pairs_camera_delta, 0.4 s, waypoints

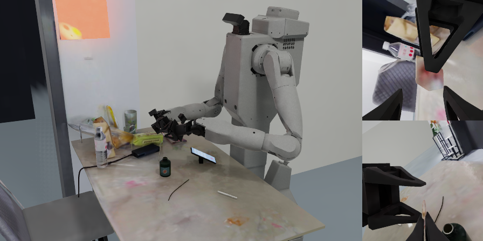R -101 57 1896, 8 36 -93, -85 52 13, 2. L -89 65 1856, -83 17 53, 49 66 57, 45. Camera 926, 0 -94 -34

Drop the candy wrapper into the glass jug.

R: position x=-46 y=-50 z=+141 rotation rx=+15.1 ry=+14.7 rz=+11.7 grip=-2 | L: position x=+104 y=+80 z=-67 rotation rx=+5.3 ry=-5.3 rz=-25.5 grip=+1
